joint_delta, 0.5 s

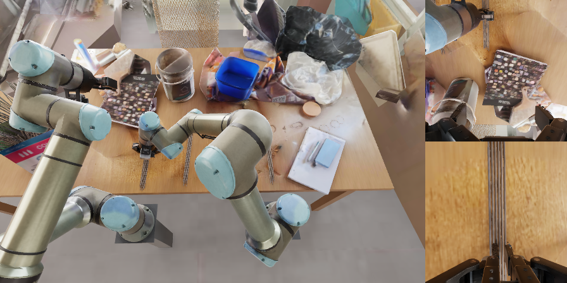R joints 137 -60 103 -147 -80 50, 314 295 23, 1 29 -96, 2 96 29, 11. L joints 72 -127 111 -105 -83 -15, 378 355 423, 50 -3 -87, 1 100 -3, 88. Camera -174 -16 1038, 48 -1 -88, -2 -100 0

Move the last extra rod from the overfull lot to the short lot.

R499506503493500500500
